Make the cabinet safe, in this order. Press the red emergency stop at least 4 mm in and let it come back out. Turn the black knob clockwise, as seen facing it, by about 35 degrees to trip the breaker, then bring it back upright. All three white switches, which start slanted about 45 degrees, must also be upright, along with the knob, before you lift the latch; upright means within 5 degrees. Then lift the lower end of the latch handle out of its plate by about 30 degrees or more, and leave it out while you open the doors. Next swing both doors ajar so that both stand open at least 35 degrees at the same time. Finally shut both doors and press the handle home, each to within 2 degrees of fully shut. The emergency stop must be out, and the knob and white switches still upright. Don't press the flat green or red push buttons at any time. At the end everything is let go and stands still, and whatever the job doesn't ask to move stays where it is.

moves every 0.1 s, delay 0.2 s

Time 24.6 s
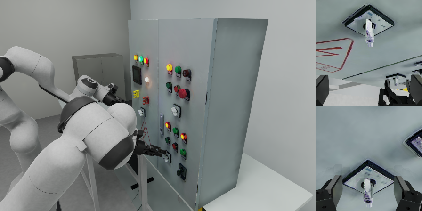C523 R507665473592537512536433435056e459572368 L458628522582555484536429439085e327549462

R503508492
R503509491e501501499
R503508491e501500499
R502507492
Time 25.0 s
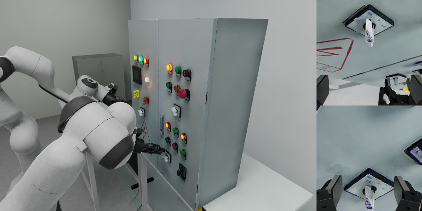C523 R507663474592537513536433435056e459572368 L458628522582555484536429439085e327549462

R501506493
R501505494
R501505494
R499508490498501501500
R498511486497501502500
R498514482496502502500
R498516479495502502500
R500516478494503503500
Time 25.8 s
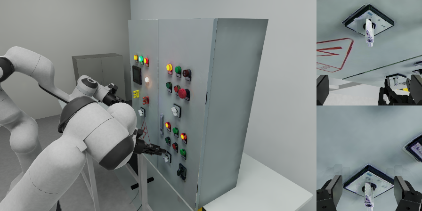C523 R507664473592537512536433435056e460572368 L458628522582555484536429439085e327549462

R501515478494503503500
R502512481495503503500
R503512482495503503500
R504512482494503503500
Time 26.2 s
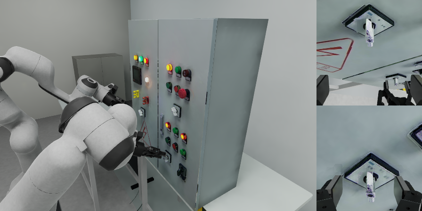C523 R507667471592538511536432436056e460572368 L458628522582555484536429439085e327549462

R503512483494503503500
R504513484494502503500
R505513485494502503500
R504512486494502503500
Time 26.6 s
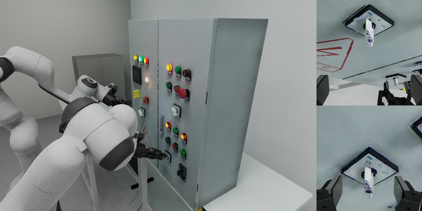C523 R508668469592538510535431437056e460572368 L458628522582555484536429439085e327549462

R502511488495502503500
R501509490495502503500
R500508491495501503500
R500508491496501503500
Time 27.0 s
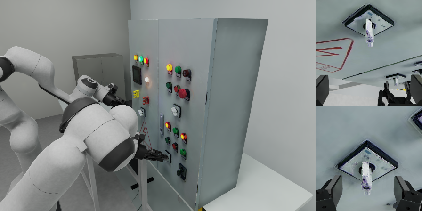C523 R509670468592538508535430437056e460572368 L458628522582555484536429439085e327549462

R500508491496501503500
R500508491496501503500
R500508491496501503500
R500508491496501503500
R500508491496501503500
R499508492496502503500
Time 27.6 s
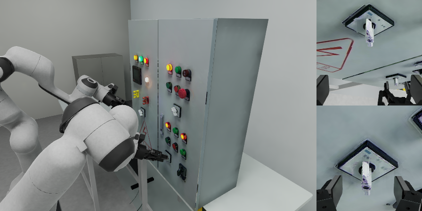C523 R509670468592538508535430438056e460573368 L458628522582555484536429439085e327549462

R499506493497502503500
R499504495499501502500
R499502496
R499501497
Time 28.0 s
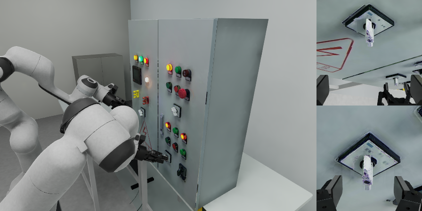C523 R509671466591540507536429440056e461573367 L458628522582555484536429439085e327549462

R499501497
R499501497
R499501497
R499501497
R499501498
R499500498
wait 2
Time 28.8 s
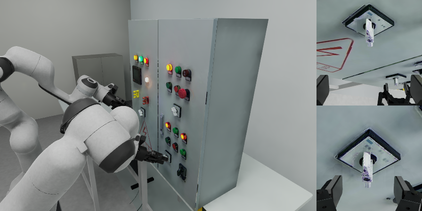C523 R510672466591541506536429440056e461573367 L458628522582555484536429439085e327549462

hold
R498499500
hold
hold
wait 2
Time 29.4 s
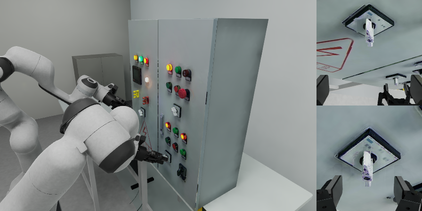C523 R509672466591541506536429440056e461573367 L458628522582555484536429439085e327549462

hold
hold
R499500500
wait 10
R500498502500500500460
R500497504500500500460
R500496504500500500460
R500496504500500500460
R501497503500500500475
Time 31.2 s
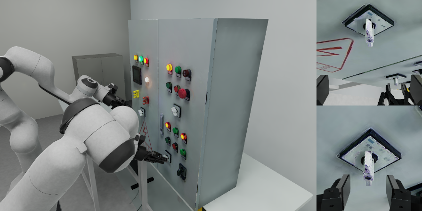C523 R509672466591541507537429440025e461573367 L458628522582555484536429439085e327549462

R502499503500500500487
R504501502504500503488
R506502501507500505488
R506503501514500509488
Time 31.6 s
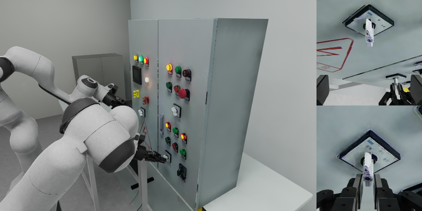C523 R508671466591541506537429440012e461573366 L458628522582555484536429439085e327549462

R506503501519500511490
R506502501522500513490
R506502501523500513490
R506502501523500512490
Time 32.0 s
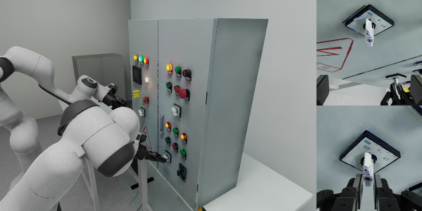C523 R508672466587549512542441431012e461573361 L458628522582555484536429439085e327549462

R506502500524500511490
R507501500524500511490
R507501500524500511490
R507501499524500512490
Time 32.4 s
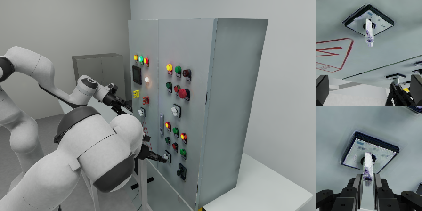C523 R508672467580556521548460422012e463575352 L458628522582555484536429439085e327549462

R507501499525501511490
R507500499521501509490
R508500498518501507490
R507500497513501504490e509522476
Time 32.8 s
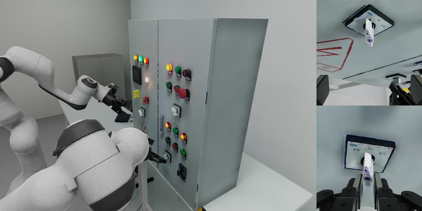C523 R508672467573560533551484416012e465580342 L458628522582555484536429439085e327549462

R507500497509501502490
R507500497506501501490
R507500496505501500490
R507500496504501499490
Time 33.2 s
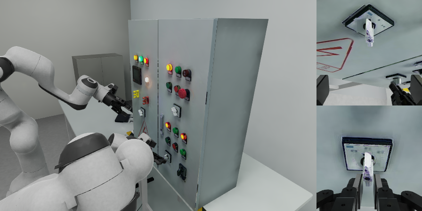C523 R508672467569561539552496415012e467585336 L458628522582555484536429439085e327549462

R507500496503501498490
R507500496503501498490
R507500496503501498490
R507500496503501498490
R507500496503501498490
R507500496503501498490
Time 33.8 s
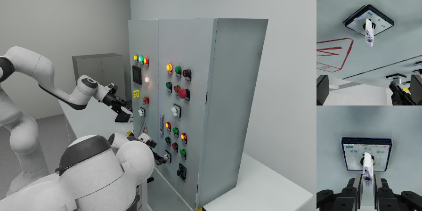C523 R508672467569561540552497414012e468586335 L458628522582555484536429439085e327549462

R507500496
R507500496
R507500496
R507500496
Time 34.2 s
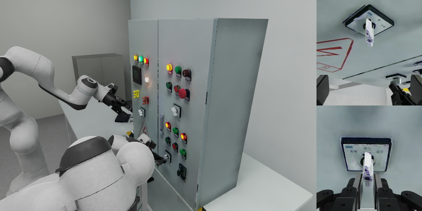C523 R508672468569559541552499414012e468586335 L458628522582555484536429439085e327549462

R507500496
R507500496
R507500496
R507500496499501499540 L501500500500500501471
